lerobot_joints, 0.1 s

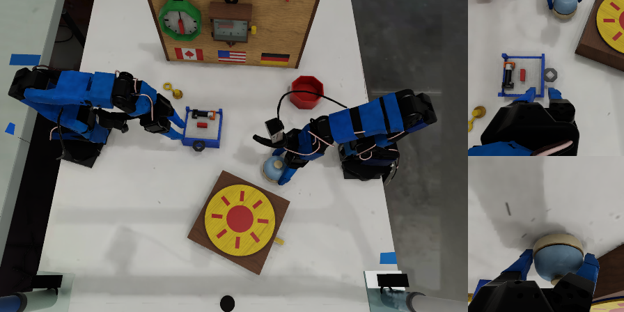R joints -2 -31 65 30 94, -28 -131 21, -5 43 -90, -99 -13 -1, 58. L joints -15 -25 34 52 -89, 0 90 83, 2 -48 -88, -100 -1 -2, 18. Camera -258 -45 623, 37 2 -93, 7 -100 0
{"right_j1.pos": -2.2, "right_j2.pos": -30.6, "right_j3.pos": 65.0, "right_j4.pos": 29.9, "right_j5.pos": 93.7, "right_grip.pos": 51, "left_j1.pos": -15.4, "left_j2.pos": -24.5, "left_j3.pos": 33.8, "left_j4.pos": 51.8, "left_j5.pos": -89.0, "left_grip.pos": 16}

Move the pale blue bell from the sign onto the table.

{"right_j1.pos": -1.9, "right_j2.pos": -28.9, "right_j3.pos": 64.2, "right_j4.pos": 29.7, "right_j5.pos": 93.7, "right_grip.pos": 40, "left_j1.pos": -15.4, "left_j2.pos": -24.5, "left_j3.pos": 33.8, "left_j4.pos": 51.8, "left_j5.pos": -89.0, "left_grip.pos": 16}
